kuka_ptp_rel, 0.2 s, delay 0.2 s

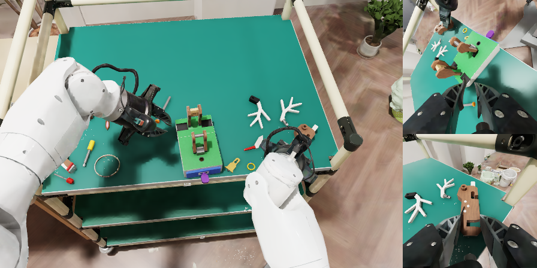R joints -76 -89 79 -85 42 25 -64, 542 -274 21, 58 -48 -65, -69 -72 -8, 36. L joints 17 -72 -12 -35 0 -37 -58, 598 57 92, 13 -56 -82, -65 58 -50, 19. Camera 179 6 746, 51 -5 -86, -9 -100 1

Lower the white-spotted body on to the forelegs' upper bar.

R: PTP_REL {A1 -1.03, A2 0.71, A3 0.11, A4 -2.91, A5 0.71, A6 1.38, A7 0.63}
R: GRIP(0.4)
L: PTP_REL {A1 0.88, A2 4.58, A3 0.34, A4 -8.63, A5 3.13, A6 3.08, A7 4.46}
L: GRIP(24.9)
